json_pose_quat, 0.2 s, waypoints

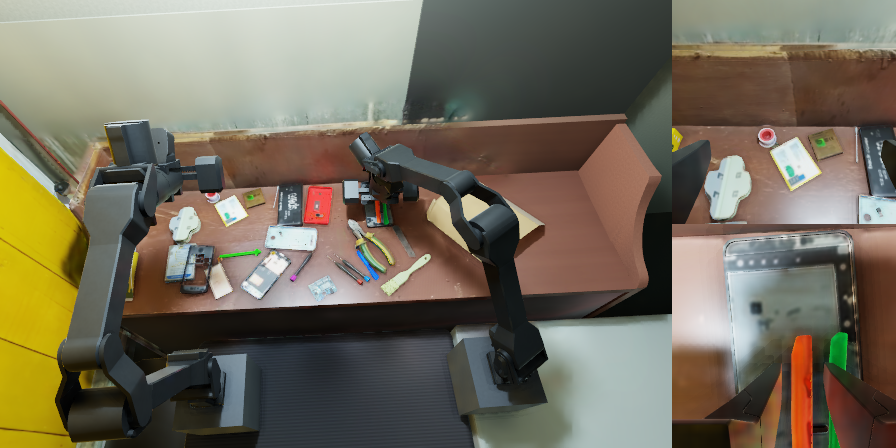R 440 -94 24, 32 -3 -95, -6 -100 1, 21. L 352 314 295, 78 1 -62, 0 -100 -2, 86. Camera -138 41 854, 52 -2 -85, -7 -100 -2
{"right": {"position": [0.440, -0.094, 0.024], "rotation": [0.009, 0.987, -0.027, 0.161], "gripper": 0.021}, "left": {"position": [0.352, 0.314, 0.295], "rotation": [0.008, -0.900, 0.003, -0.435], "gripper": 0.086}}

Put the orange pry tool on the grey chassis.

{"right": {"position": [0.433, -0.096, 0.047], "rotation": [0.009, 0.986, -0.027, 0.161], "gripper": 0.018}}
